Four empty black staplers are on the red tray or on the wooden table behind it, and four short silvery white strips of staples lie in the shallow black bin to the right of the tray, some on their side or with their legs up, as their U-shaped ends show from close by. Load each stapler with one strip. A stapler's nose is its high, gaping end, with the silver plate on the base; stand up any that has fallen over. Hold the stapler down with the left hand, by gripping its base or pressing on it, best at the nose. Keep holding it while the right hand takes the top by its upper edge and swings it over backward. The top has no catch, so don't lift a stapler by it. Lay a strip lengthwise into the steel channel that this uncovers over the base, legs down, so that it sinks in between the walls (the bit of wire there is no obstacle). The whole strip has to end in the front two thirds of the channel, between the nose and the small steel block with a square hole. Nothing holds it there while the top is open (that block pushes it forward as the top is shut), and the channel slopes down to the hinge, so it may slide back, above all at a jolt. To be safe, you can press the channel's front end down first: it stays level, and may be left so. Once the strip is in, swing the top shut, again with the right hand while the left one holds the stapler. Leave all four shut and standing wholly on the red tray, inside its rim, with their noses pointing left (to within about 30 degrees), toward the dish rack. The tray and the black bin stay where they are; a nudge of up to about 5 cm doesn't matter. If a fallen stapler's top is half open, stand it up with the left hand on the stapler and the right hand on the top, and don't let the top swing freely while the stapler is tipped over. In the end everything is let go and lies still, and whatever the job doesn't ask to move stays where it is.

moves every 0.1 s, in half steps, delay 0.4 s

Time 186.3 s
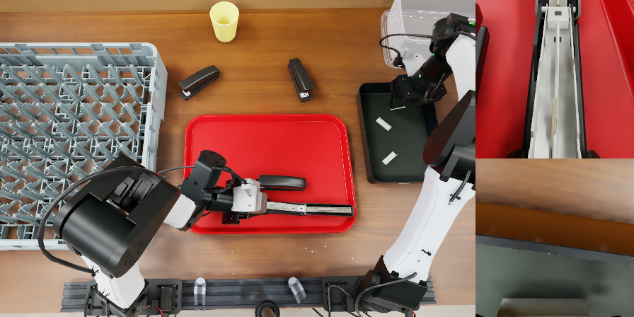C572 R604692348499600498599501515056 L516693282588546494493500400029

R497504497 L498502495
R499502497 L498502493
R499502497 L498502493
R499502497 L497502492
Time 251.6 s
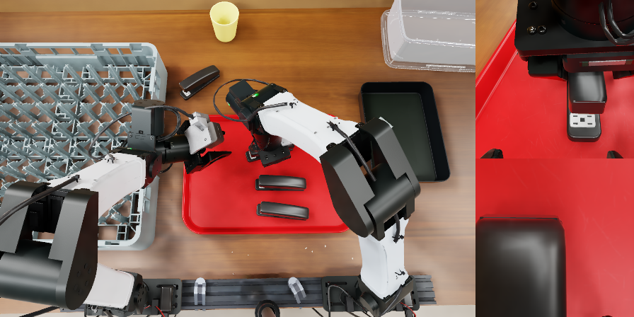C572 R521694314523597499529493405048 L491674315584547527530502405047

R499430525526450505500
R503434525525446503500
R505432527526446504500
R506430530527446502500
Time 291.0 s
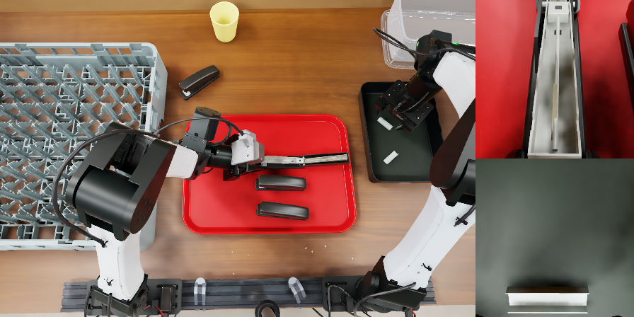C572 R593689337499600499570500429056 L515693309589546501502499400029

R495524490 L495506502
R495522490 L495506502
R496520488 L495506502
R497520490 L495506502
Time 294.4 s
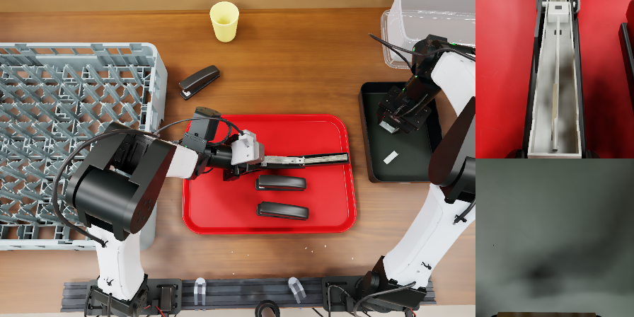C572 R592689331496599488579496439039 L515693309589546501502499400029

R547482473489450502500 L495506502
R547486473489448502500 L495506502
R547488471486448503500 L495506502
R546490470486448503500 L495506502
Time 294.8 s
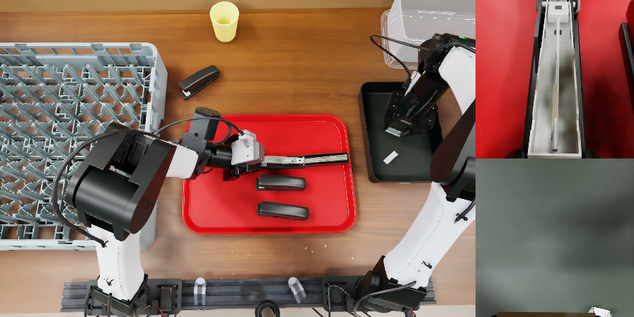C572 R595687326496597478591495459039 L515693309589546501502499400029

R546494468486448503500 L495506502
R546496468486448503500 L495506502
R543502461481448504500 L495506502
R540512455477450504500 L495506502
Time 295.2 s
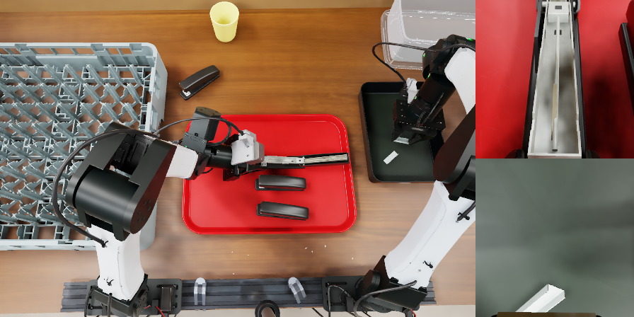C572 R599686320499595469598496483039 L515693309589546501502499400029

R537518454477452504500 L495506502
R531514465482464502500 L495506502
R527512474487472501500 L495506502
R525514484491478501500 L495506502
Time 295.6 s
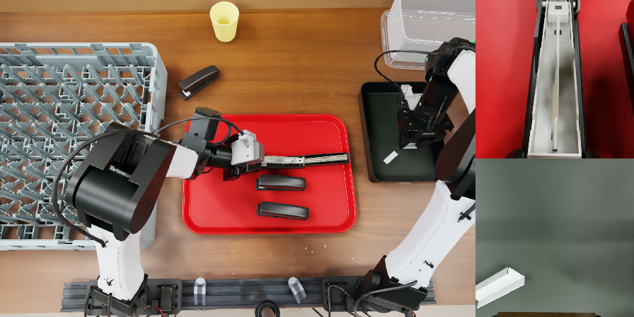C572 R603688315506592462599498510039 L515693309589546501502499400029

R523516483491482501500 L495506502
R521514484491486501500 L495506502
R518512487494490500500 L495506502
R518510492496494499500 L495506502
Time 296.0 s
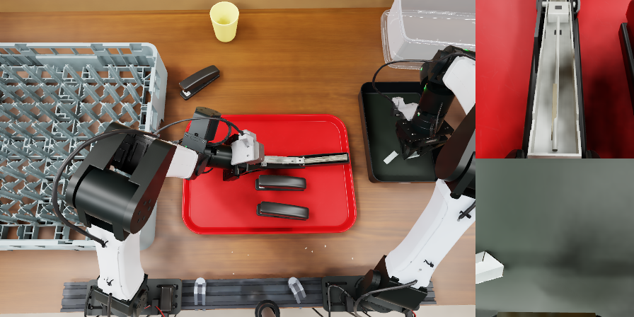C572 R605690312510590458597500523039 L515693309589546501502499400029

R516508491 L495506502
R514506490 L495506502
R514504490 L495506502
R514502492 L495506502
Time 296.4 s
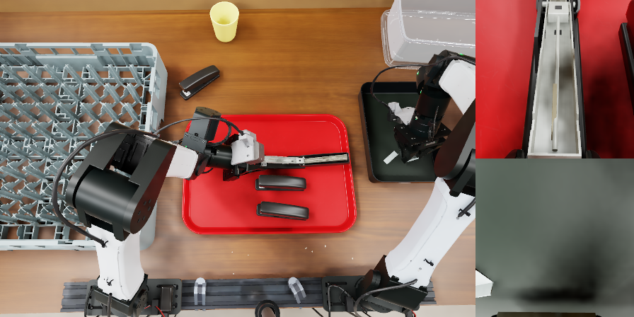C572 R606693311511589456596501528039 L515693309589546501502499400029

R514500492 L495506502
R514500492 L495506502
R514500492498498499514 L495506502
R514500492498498499509 L495506502
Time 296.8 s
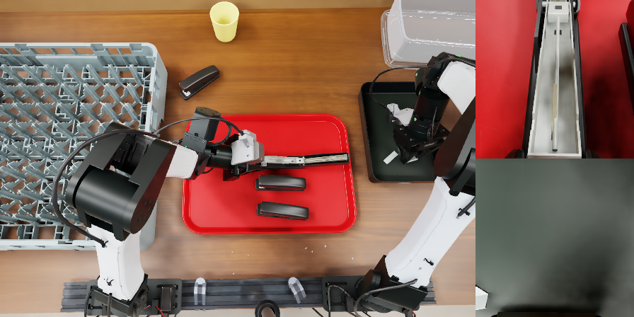C572 R606693311512589456596501528039 L515693309589546501502499400029

R514498492 L495506502
R508498495 L495506502
R505498498 L495506502
L495506502
L495506502
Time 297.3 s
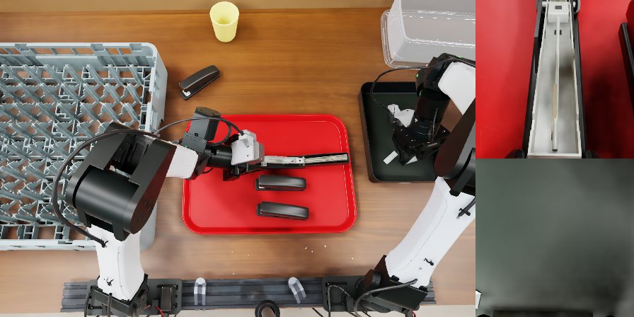C572 R607694311512589455596501529048 L515693309589546501502499400029

R500500500 L495506502
R501504496 L495506502
R501502496 L495506502
R500502496 L495506502
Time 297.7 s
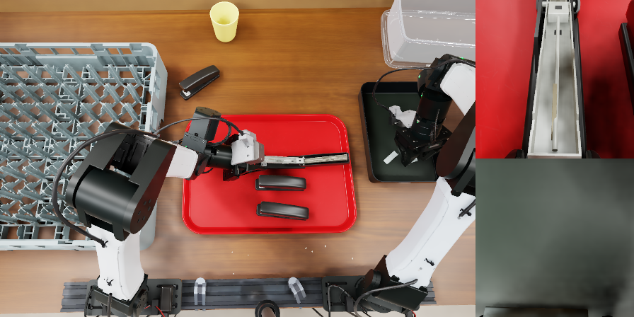C572 R607694310512588455596501529048 L515693309589546501502499400029

R500502496 L495506502
R499502497 L495506502
R497502497 L495506502
L495506502
R497500497 L495506502
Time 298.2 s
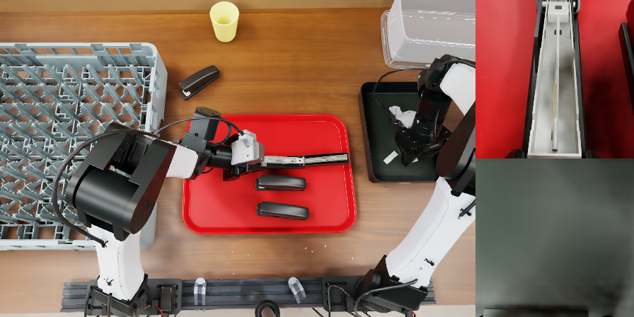C572 R608694310513588455596501530048 L515693309589546501502499400029

R497500497 L495506502
L495506502
L495506502
L495506502
L495506502
L495506502
R497500503 L495506502
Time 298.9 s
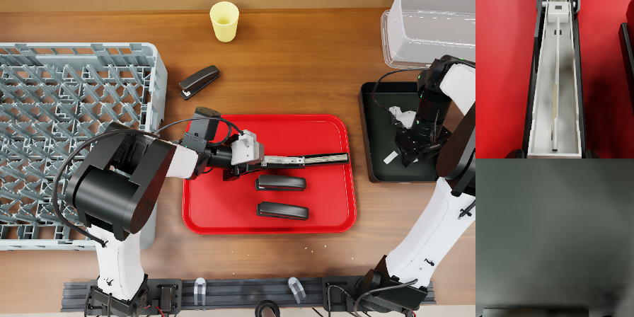C572 R608694310513588455596500530048 L515693309589546501502499400029

R493500508 L495506502
R495500509 L495506502
R495500509 L495506502
R495500509501500503487 L495506502
R495500509501500503487 L495506502
R495500509501500503493 L495506502
R495500509 L495506502
R495500509 L495506502
R495500509 L495506502
R496482511509502499506 L495506502
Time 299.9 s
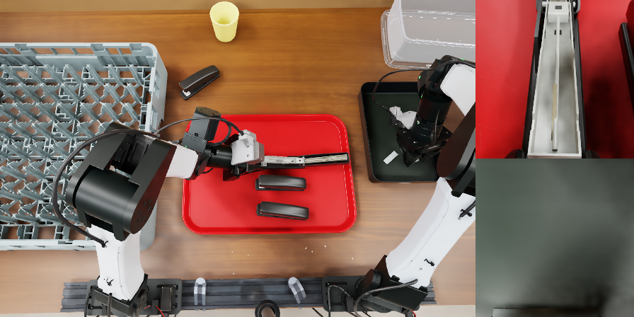C572 R608694310513588455596500529039 L515693309589546501502499400029

R497464514515504499500 L495506502
R495452519530508501500 L495506502
R494442528545512500500 L495506502
R496434526552514498500 L495506502
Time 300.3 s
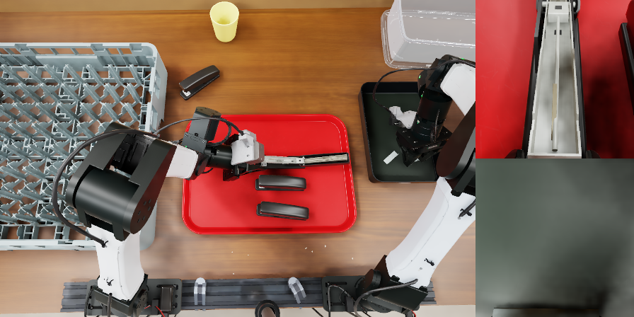C572 R608694310512588455596501529039 L515693309589546501502499400029

R498436523552516498500 L495506502
R497446520549516499500 L495506502
R492452521549518501500 L495506502
R491456524549518501500 L495506502
